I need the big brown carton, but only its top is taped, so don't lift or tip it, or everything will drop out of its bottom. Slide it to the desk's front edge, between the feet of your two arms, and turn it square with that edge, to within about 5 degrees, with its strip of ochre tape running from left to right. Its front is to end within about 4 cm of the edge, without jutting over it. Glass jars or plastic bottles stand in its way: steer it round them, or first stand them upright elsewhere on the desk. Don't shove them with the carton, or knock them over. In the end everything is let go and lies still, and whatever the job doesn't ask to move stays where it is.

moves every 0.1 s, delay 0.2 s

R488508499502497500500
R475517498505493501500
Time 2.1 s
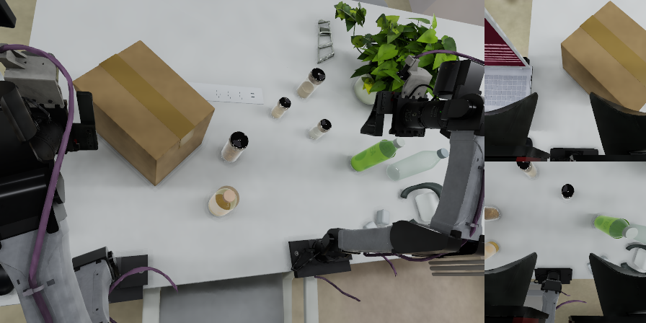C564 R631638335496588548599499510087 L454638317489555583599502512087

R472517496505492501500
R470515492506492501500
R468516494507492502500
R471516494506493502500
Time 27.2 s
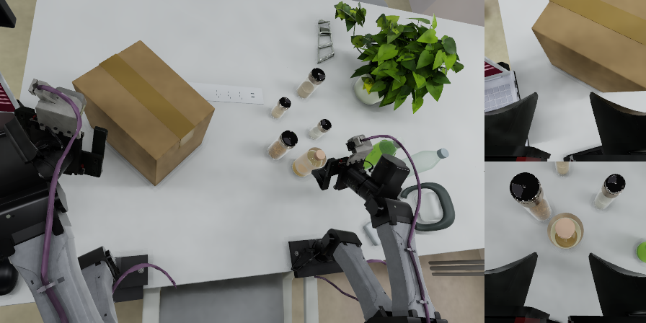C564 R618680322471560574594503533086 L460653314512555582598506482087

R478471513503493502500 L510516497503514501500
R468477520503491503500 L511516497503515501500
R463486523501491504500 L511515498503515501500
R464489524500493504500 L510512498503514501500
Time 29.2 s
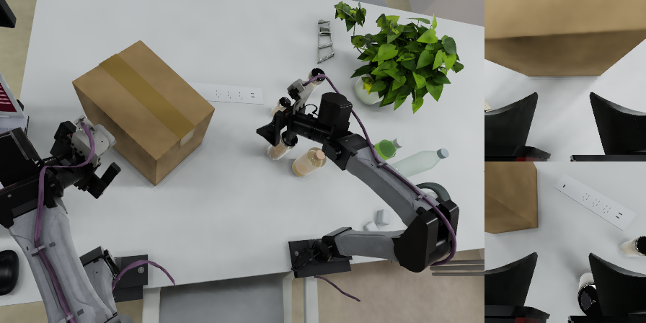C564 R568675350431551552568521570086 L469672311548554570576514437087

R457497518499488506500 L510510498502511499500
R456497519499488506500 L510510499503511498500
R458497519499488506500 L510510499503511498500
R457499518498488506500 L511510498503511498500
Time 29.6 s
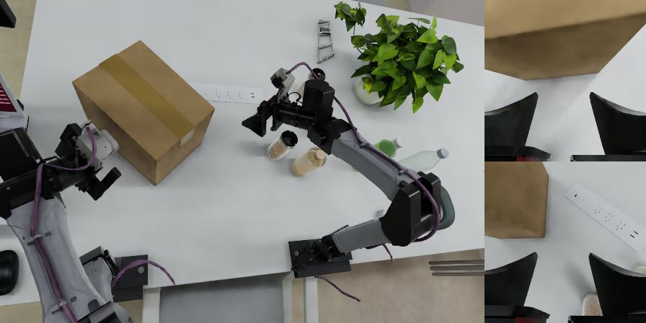C564 R556677356424549543560526576086 L470675311553554565570515430087

R456500519498488506500 L511510498503512498500
R457500518498488506500 L511509498503511498500
R457502516498488506500 L511509499503512498500
R456503516497487505500 L512509499503512498500
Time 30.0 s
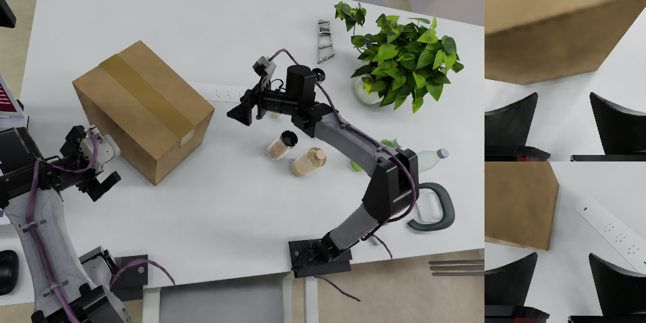C564 R544679363418546533550530581086 L471679311559554561563516424087

R458503514497488505500 L512508499504511498500
R457504515497487505500 L512507500504511499500
R458505514496487504500 L512507499504511498500
R460504513497488504500 L512508498503511497500
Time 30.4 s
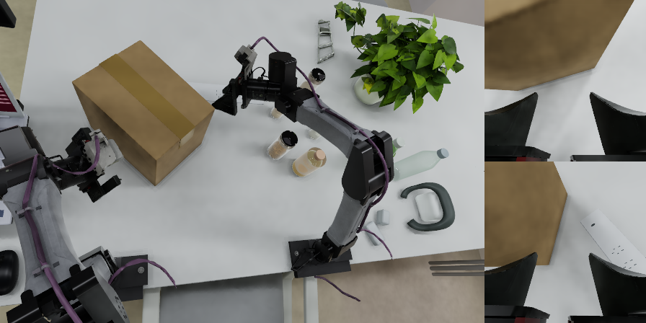C564 R533682369413543523539535585086 L472682311564554555555518419087

R470503507498491504500 L510504499503508497500
R474501504499491503500 L510502500504508498500
R476501504499492503500 L509501500503507497500
R476501506500492503500 L509502499502506497500
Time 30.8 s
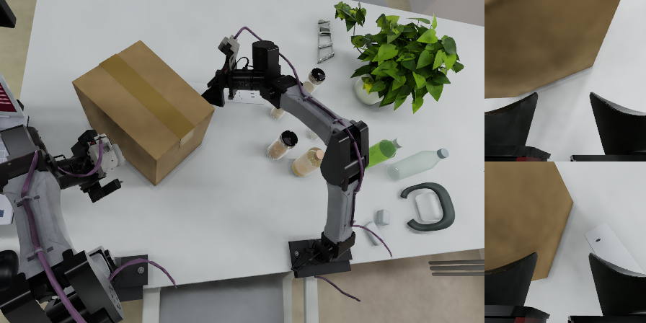C564 R523684374410541513531540586086 L474685311568554550548519415087

R478504503499493502500 L508501501503505497500
R481505501499494501500 L508499501503505497500
R483504501500494501500 L508500500502504496500
R483502501501494501500 L507499500502504497500
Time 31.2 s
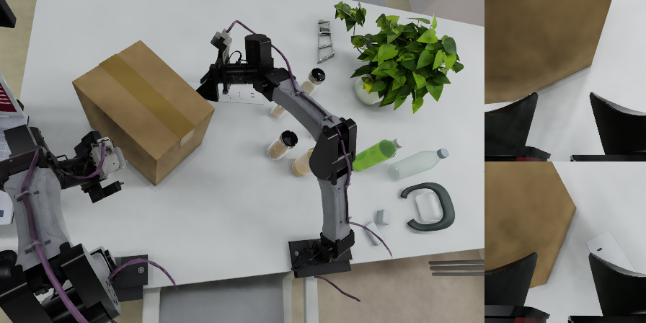C564 R518684377409540507526543587086 L475687310570554547544520413087

R483503501501494502500 L507499500502504497500
R484504500501495502500 L507499500501504496500
R486505498500495501500 L507498501501503496500
R488504497500496500500 L506496502502502497500
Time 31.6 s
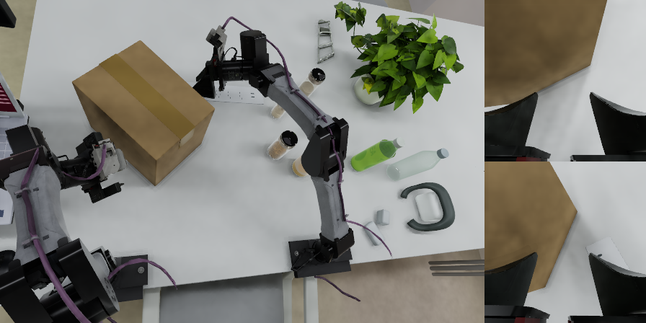C564 R515684378408539504523544587086 L475688310571554546541521411087

R490503497501497501500 L506495503502502497500
R491502496501497501500 L505495502502501497500
R492503496501497500500 L505495502502501497500
R492504496 L504496502502501497500
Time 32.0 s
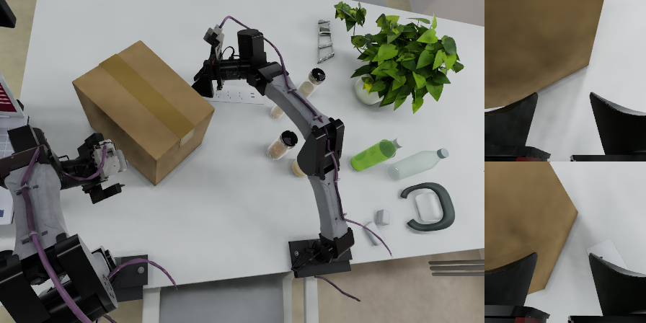C564 R514685379408538503521544587086 L476688310572554544540520411087

R493504497 L503496502
R495503498 L502498501
R499501499
hold
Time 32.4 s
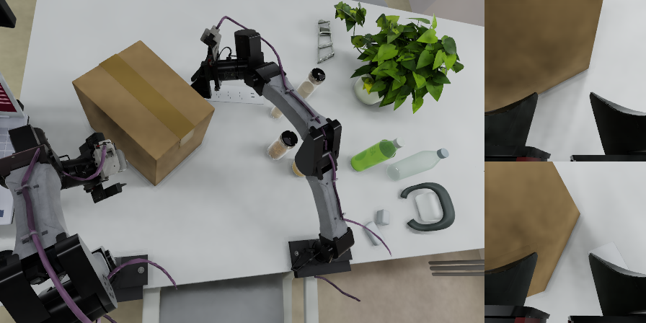C564 R512686378408538501519544588086 L477687310573551545540521411087

hold
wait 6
R493499493 L506500509
R486499485 L513500516
R485500482 L514500515
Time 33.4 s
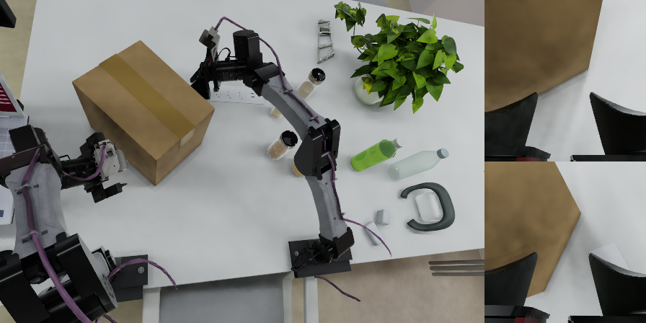C564 R512686377408538501519544588086 L477687311574550545539521411087

R486497480 L512501508494496498500
R491486487 L508502504494496498500
R492483487 L508502502496498499500
R485483475498496503500 L508500499499500497500
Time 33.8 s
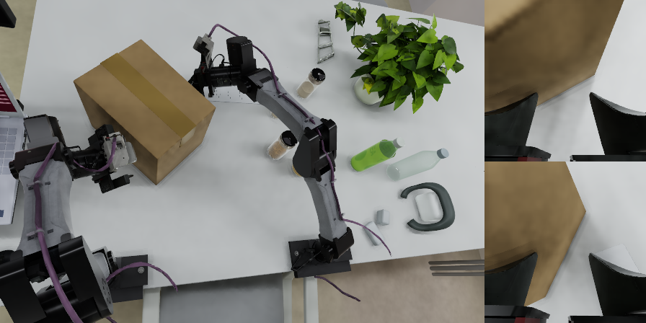C564 R509690375408539500519544588086 L480687316574550545539523411086

R480483464495491504500 L509497497503503496500
R478482455494488504500 L512496496505504496500
R478481448493486505500 L517494495506505495500
R483482447493486505500 L521494492506506495500
